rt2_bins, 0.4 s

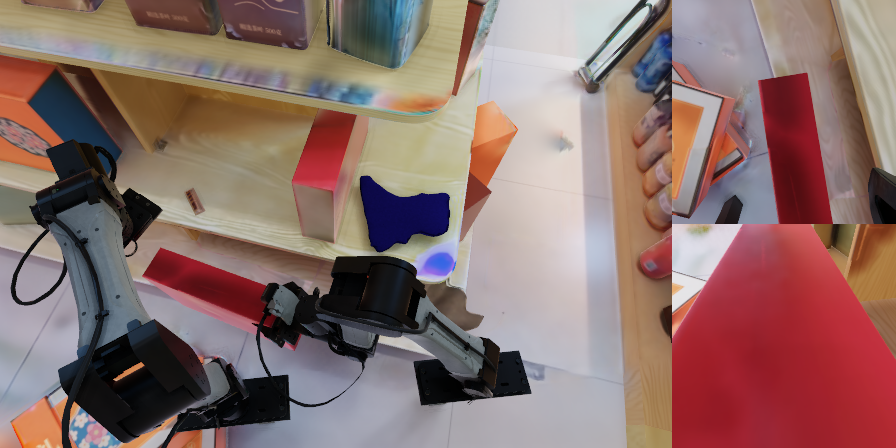R 189 170 220, 44 81 -39, 88 -48 1, 79. L 267 385 448, 23 30 -93, 82 -58 2, 98. Camera -89 25 1103, 47 -3 -88, -10 -100 -2

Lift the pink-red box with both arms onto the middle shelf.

0 127 131 141 134 126 133 153 126 125 128 127 130 138 1
